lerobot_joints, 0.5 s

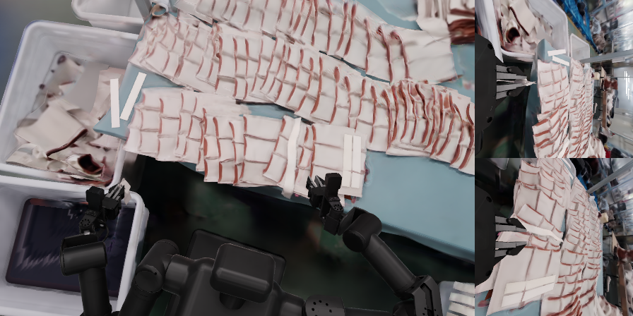R joints -63 -76 71 -134 -109 29 -39, 426 -169 188, 62 35 -70, 38 -92 -13, 22. L joints 54 10 85 -153 52 64 -35, 176 486 216, 76 2 -65, 5 -100 2, 10. Camera 151 39 1454, 21 6 -98, 31 -95 0
{"right_j1.pos": -62.6, "right_j2.pos": -76.1, "right_j3.pos": 70.7, "right_j4.pos": -133.6, "right_j5.pos": -109.3, "right_j6.pos": 29.3, "right_j7.pos": -38.7, "right_grip.pos": 20, "left_j1.pos": 54.2, "left_j2.pos": 10.3, "left_j3.pos": 85.3, "left_j4.pos": -152.7, "left_j5.pos": 52.0, "left_j6.pos": 64.4, "left_j7.pos": -34.6, "left_grip.pos": 9}

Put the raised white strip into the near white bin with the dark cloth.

{"right_j1.pos": -57.4, "right_j2.pos": -85.3, "right_j3.pos": 73.6, "right_j4.pos": -130.4, "right_j5.pos": -102.7, "right_j6.pos": 23.0, "right_j7.pos": -27.9, "right_grip.pos": 22, "left_j1.pos": 60.3, "left_j2.pos": 4.7, "left_j3.pos": 87.2, "left_j4.pos": -147.0, "left_j5.pos": 48.5, "left_j6.pos": 60.8, "left_j7.pos": -37.8, "left_grip.pos": 0}
